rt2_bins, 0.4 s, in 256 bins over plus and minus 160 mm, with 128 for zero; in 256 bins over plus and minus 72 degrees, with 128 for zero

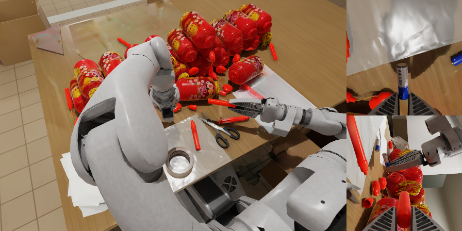R 345 -188 116, 77 64 -5, 8 -2 100, 20. L 498 17 66, 25 -20 -95, 44 90 -7, 12. Camera 55 287 749, 48 -33 -81, -56 -83 0

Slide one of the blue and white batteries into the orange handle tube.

0 128 128 128 128 128 128 255 123 113 131 124 130 148 255
